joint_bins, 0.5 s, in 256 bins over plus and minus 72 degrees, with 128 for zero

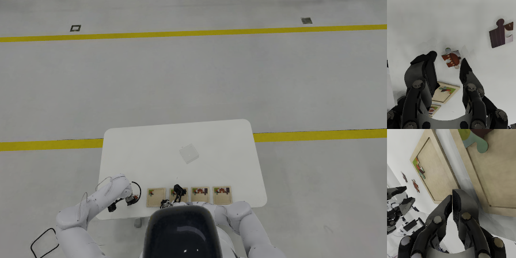R joints -46 -88 -19 -58 71 8 -20, 364 146 12, 42 55 -73, -43 -58 -69, 0. L joints 28 -48 18 -68 -146 27 41, 400 319 33, -1 0 -100, 93 38 -1, 31. Camera 27 -28 1445, 50 -2 -87, -7 -100 -1

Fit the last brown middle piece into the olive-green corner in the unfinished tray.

128 128 128 128 128 128 128 0 130 127 123 130 114 116 136 71
